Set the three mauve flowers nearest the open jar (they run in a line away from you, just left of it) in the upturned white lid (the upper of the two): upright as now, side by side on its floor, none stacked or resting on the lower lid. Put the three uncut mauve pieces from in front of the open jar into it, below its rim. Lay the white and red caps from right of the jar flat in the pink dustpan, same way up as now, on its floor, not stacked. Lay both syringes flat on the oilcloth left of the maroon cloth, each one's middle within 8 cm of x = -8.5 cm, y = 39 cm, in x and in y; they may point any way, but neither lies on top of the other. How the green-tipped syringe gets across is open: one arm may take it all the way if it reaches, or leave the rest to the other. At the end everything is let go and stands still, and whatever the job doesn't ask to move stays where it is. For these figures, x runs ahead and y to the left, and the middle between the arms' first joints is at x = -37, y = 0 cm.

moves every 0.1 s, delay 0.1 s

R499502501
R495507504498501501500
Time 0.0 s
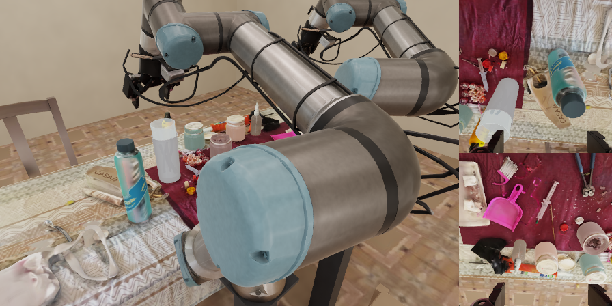C531 R562567533468586539423500436088 L444570432470588537426502433087

R490516508495502501500
R482527513491504502500
R473540517487506502500
R463553519484508501500
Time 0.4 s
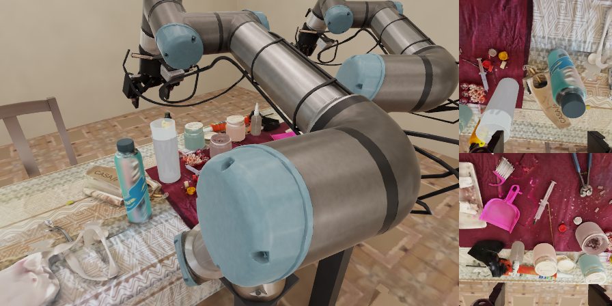C531 R559572535467588535422496438088 L444570432470588537426502433087

R453566519482509500500
R442578515480511499500
R433590509479512497500
R425600500479513495500
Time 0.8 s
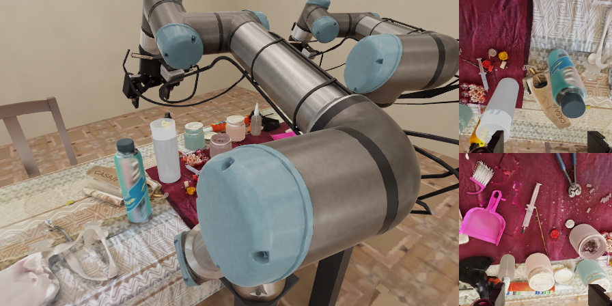C531 R549585539469592525418487444088 L444570432470588537426502433087

R420608489480514493500
R438585488485511493500
R437589478486511492500
R437593469487512490500
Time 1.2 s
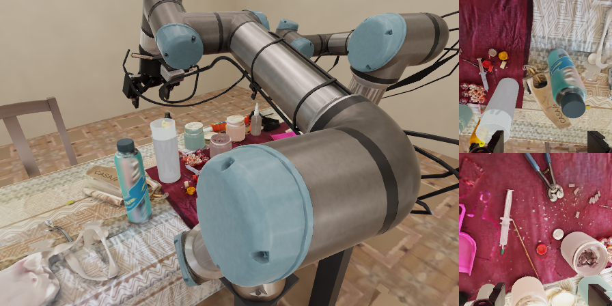C531 R530611538476596511411483457088 L444570432470588537426502433087

R435602458488513489500
R449582464491510491500
R451584456492510490500
R456583451494510489500
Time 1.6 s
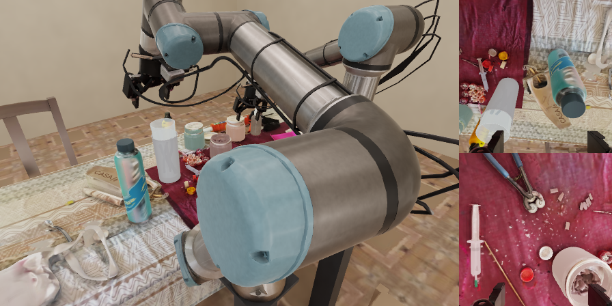C531 R517631531484599504407486466088 L444570432470588537426502433087

R458586445495510488500
R463584443496509488500
R469576445497508489500
R477563453499507491500
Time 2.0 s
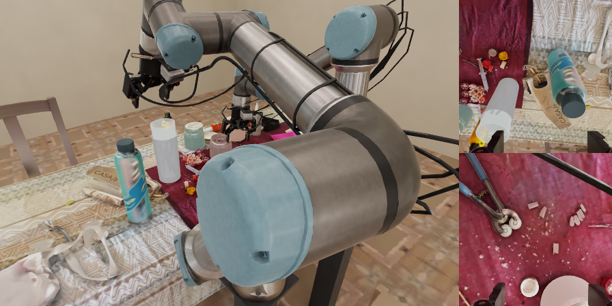C531 R507651519493600500404494475088 L444570432470588537426502433087

R484547464499505494500
R491530477500503496500
R495518486500502498500
R497509493
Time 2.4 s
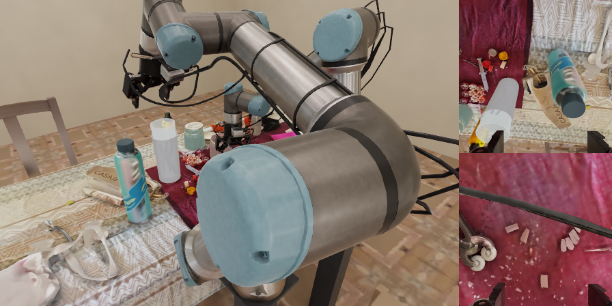C531 R502664509499600500402499479088 L444570432470588537426502433087

R499505497
R499502499
hold
hold
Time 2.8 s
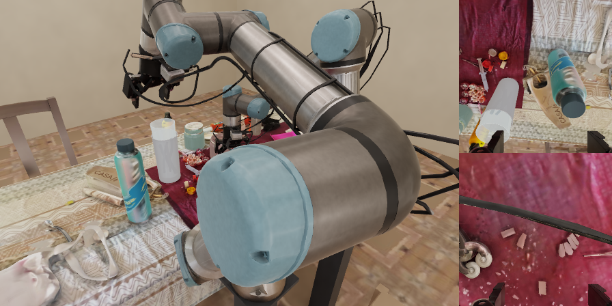C531 R502665508500600500402500480088 L444570432470588537426502433087

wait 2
R500500501500500500471
R500501502500500500471
R500501503500500500471
R500501503
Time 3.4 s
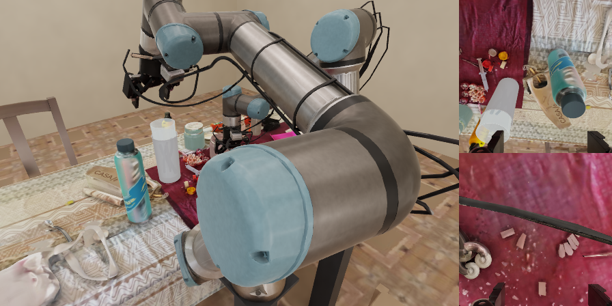C531 R502665508500600500402500480082 L444570432470588537426502433087

R500501504500500500483
R500501504
R500501505
R499501505
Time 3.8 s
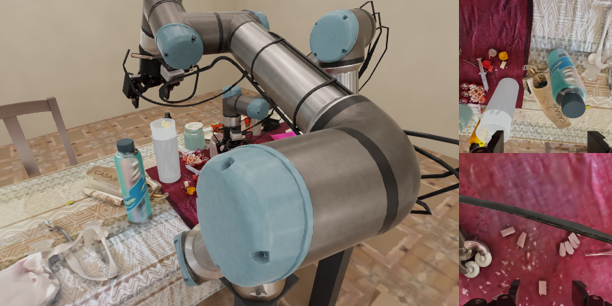C531 R502665509500600500402500480059 L444570432470588537426502433087

R499502505500499500470
R499502504500499500470
R500502504500499500470
R500502504
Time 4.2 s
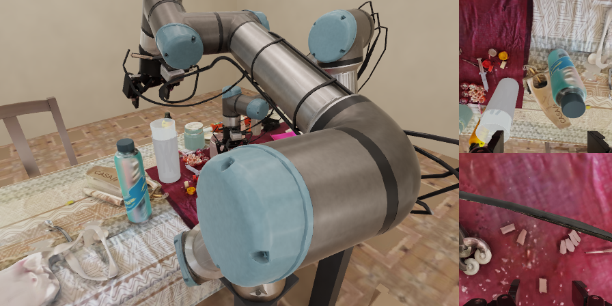C531 R502666510500600499402500479047 L444570432470588537426502433087

R500502504500500500482
R500501505
R500501505
R500501504
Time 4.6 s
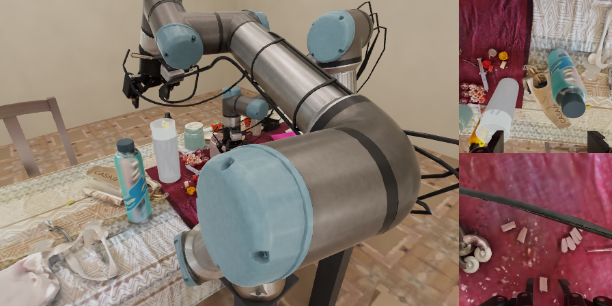C531 R502666511500600499402500479029 L444570432470588537426502433087

R500502504500500500495
R499502503500500500495
R499503503500500500495
R499503502
